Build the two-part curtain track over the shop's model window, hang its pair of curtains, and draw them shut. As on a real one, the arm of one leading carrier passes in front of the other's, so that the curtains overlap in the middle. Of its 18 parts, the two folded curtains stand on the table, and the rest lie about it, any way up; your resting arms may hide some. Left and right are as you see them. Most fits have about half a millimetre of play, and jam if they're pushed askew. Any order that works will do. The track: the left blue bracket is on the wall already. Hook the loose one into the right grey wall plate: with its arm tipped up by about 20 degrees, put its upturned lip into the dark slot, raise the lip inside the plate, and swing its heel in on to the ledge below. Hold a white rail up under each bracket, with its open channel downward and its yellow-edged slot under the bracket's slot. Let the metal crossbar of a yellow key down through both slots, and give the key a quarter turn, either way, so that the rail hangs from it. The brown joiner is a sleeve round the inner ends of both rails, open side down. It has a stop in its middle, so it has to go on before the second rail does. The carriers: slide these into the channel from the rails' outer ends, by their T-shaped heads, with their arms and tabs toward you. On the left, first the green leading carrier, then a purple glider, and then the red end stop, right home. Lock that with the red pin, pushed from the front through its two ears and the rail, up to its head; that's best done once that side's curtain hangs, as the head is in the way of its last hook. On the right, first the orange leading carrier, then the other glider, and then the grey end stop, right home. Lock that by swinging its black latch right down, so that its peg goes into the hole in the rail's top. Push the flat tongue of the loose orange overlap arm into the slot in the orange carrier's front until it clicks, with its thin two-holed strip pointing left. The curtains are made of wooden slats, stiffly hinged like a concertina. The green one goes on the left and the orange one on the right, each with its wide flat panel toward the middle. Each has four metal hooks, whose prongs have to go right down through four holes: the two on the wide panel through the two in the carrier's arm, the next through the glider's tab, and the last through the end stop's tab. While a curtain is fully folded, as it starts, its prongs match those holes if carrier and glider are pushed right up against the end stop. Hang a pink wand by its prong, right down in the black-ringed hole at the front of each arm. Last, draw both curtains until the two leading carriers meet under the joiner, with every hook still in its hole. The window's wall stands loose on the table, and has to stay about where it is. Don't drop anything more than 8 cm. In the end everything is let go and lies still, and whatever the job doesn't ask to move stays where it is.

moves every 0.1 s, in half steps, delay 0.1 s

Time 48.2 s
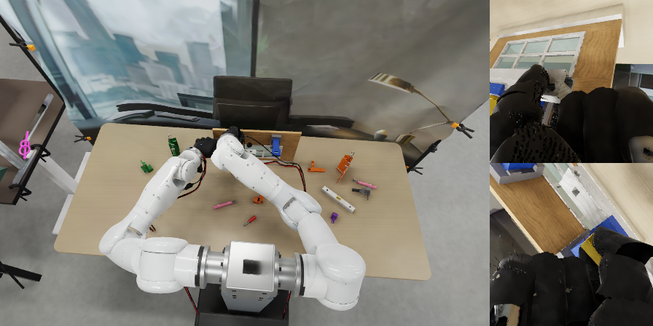C560 R496758416525597501501501400008e553737338 L481768417574567505488506599019e406744311

R502502502500478502496
R502502500500474500496
R504500500500474500496
R504500502500468502496
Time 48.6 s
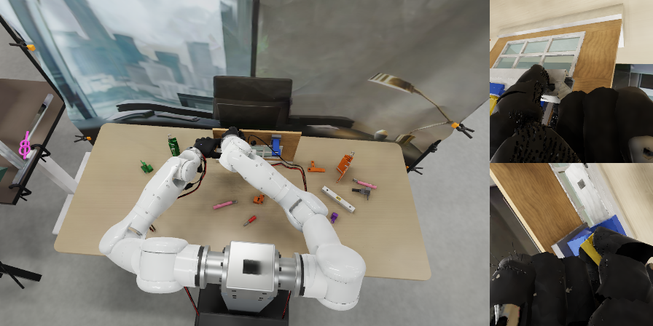C560 R496758416525597506519501402008e559738337 L481768417574567505488506599019e406744311

R504500502500464502496
R504502502500462500496
R504500502500462500496
R506500502500462500496
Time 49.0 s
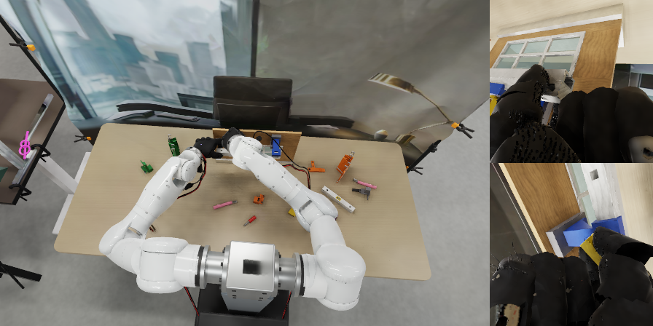C560 R496758416521597513548501413007e568738337 L481768417574567505488506599019e406744311

R506500502500464500496
R506500504500464500496
R506500504500462500496
R506500504500462500496
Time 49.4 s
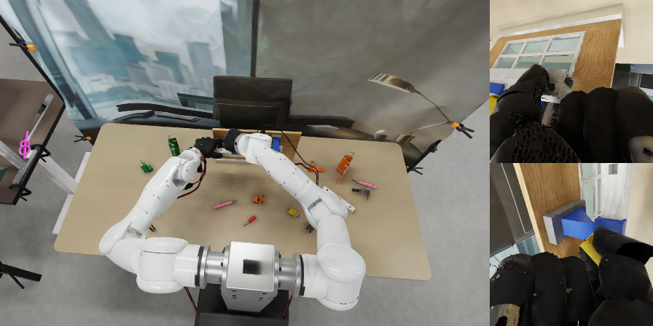C560 R496758415517597518569502427007e574736337 L481768417574567505488506599019e406744311

R506502504500464500496
R506500504500464500496
R506502504500462498496
R506502506500462498496e529442522
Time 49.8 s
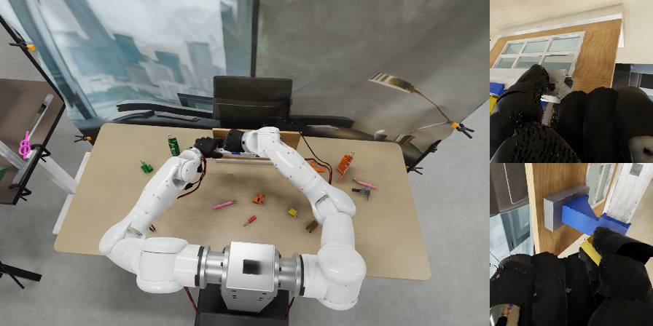C560 R496758415511597523587502450007e580731339 L481768417574567505488506599019e406744311

R506500506500464498496e530432526
R508502506502464496496
R508500506502462498496
R506500506500462498496
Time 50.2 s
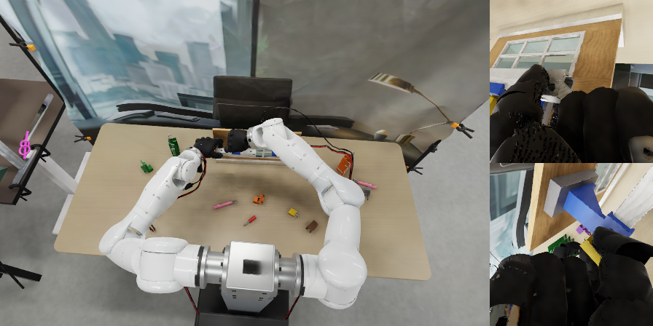C560 R496758415503597526598503480007e583719344 L481768417574567505488506599019e406744311

R506500506498464498496e488424527
R506500506500480498496e493444518
R508502507502496496496
R504500506
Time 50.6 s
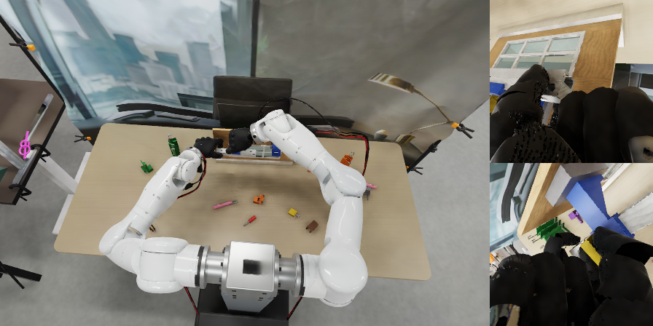C560 R496758415499597525600502497007e582710347 L481768417574567505488506599019e406744311

R504502504
R504502504
R504500504
R504500504
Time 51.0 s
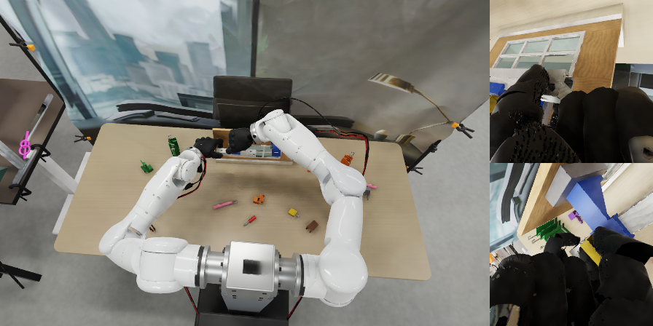C560 R496758415499597525600502497007e582710347 L481768417574567505488506599019e406744311

R504502504
R504500504502500498517 L502500500500500500516
R504500504502500498517 L500500500500500500516
R502502504500500500509 L500500500500500500513
R496500496
R496498496
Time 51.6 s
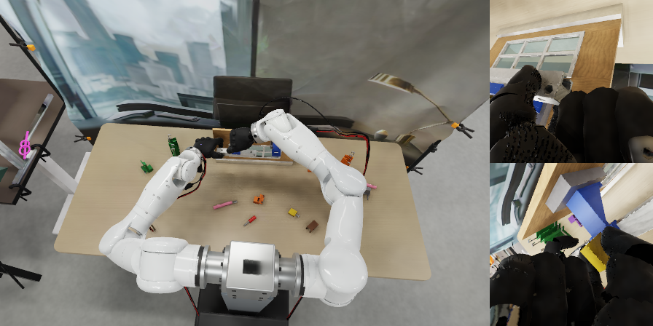C560 R497759416500597525600501496018e582710347 L481768417574568505487506599029e406744311

R496498496
R496498498
hold
hold
hold
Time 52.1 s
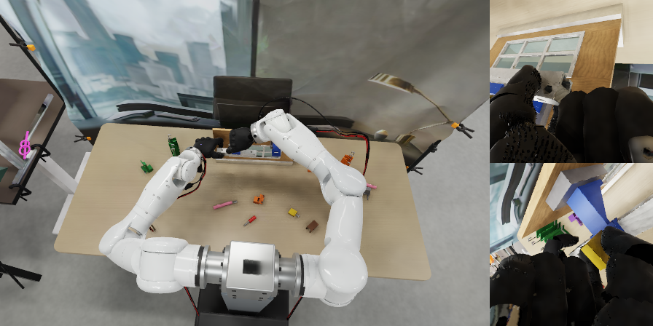C560 R496759416499597525600501496018e582710347 L481768417574568505487506599029e406744311

hold
R500482492 L492492500
R497462486 L484486499
R493454484499512510500 L474478500
R493458484495524518500e541504483 L474476498
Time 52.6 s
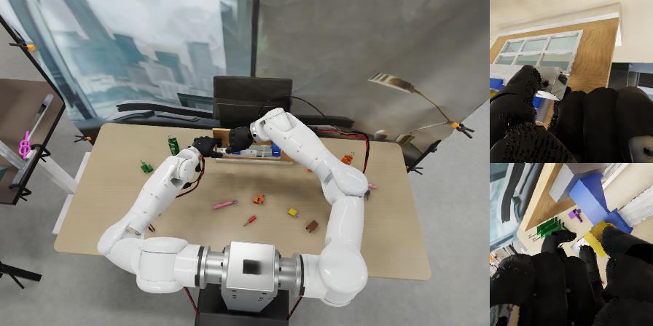C560 R496754414499597524600502495018e584710346 L479766417574567505488506599029e405743311

R491480479489534525500e551518475 L478480499
R493494480489540525500 L484484499
R490502475488542529500 L492492498
R490498475488542533500 L498498498
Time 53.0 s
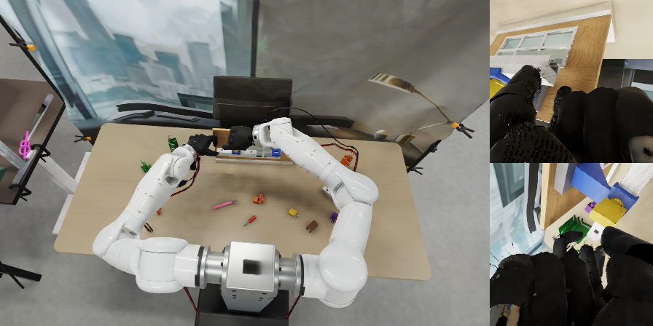C560 R493750411487597520593519468018e592715342 L475763417574567505487506599029e403741310

R492500474486542533500
R494502474486542533500
R496502474486540531500
R496504472486540531500
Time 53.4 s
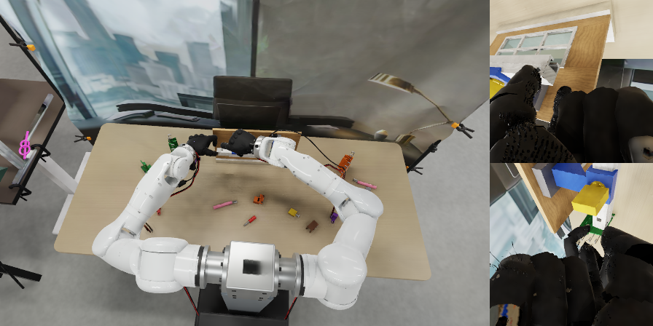C560 R492749407468593518568535436018e598727333 L475762417574567505488506599029e403741310

R498504472486540533500
R500508470484540533500
R504510472484540533500
R504510470486540535500
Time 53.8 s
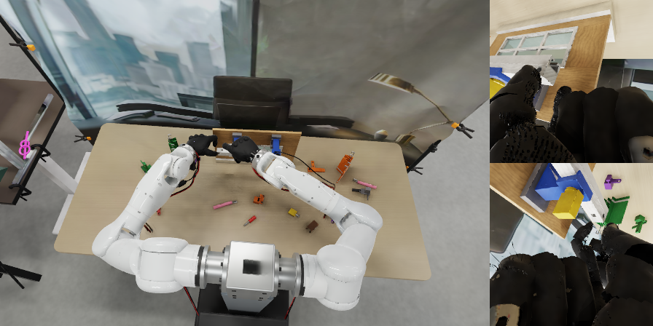C560 R492749403454587520540540418018e599736325 L475762416574567505488506599029e403741310

R508512469486540535500
R508514467484538535500
R514516467484538535505
R520518465484538535505
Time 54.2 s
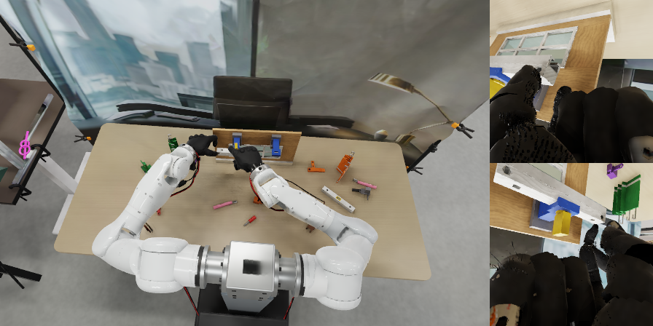C560 R494751398441576528503537407019e597746315 L475762416574567505488506599029e403741310

R530524462484536537505
R538528460484536537500e472560402
R557544454482534537505e478554373
R573554449480532539500
